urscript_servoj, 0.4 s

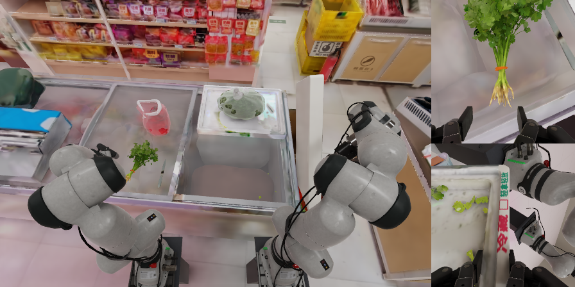R joints -61 1 19 -119 16 72 78, 289 -456 353, -37 69 -63, -69 25 68, 37. L joints 43 -1 -7 -149 -30 151 91, 385 550 169, 23 -13 -97, -50 -87 0, 61. Camera -151 -2 1255, 55 1 -83, 0 -100 -1
servoj([-1.0641, 0.0185, 0.3269, -2.0821, 0.2770, 1.2520, 1.3546]) # right
rq_move(150) # right
servoj([0.7590, -0.0208, -0.1286, -2.6068, -0.5187, 2.6409, 1.5967]) # left
rq_move(79) # left

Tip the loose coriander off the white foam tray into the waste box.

servoj([-1.1085, 0.2199, 0.2926, -1.9437, 0.2599, 1.2098, 1.2845]) # right
rq_move(255) # right
